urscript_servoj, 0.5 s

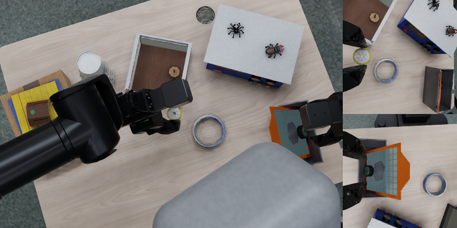R joints -67 -90 113 -136 -18 37 27, 200 -298 132, 2 25 -97, 99 -12 -1, 43. L joints -62 38 -94 -111 39 49 -20, 325 -12 130, -3 -47 -88, -100 4 1, 33. Camera 157 50 1233, 15 -5 -99, -31 -95 0
servoj([-1.1730, -1.5674, 1.9705, -2.3700, -0.3190, 0.6391, 0.4730]) # right
rq_move(137) # right
servoj([-1.0902, 0.6625, -1.6403, -1.9397, 0.6882, 0.8564, -0.3576]) # left
rq_move(164) # left

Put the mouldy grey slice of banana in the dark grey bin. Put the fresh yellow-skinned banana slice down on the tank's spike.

rq_move(134) # right
servoj([-1.1727, 0.5081, -1.6762, -1.6267, 0.5834, 0.6797, -0.5852]) # left
rq_move(183) # left
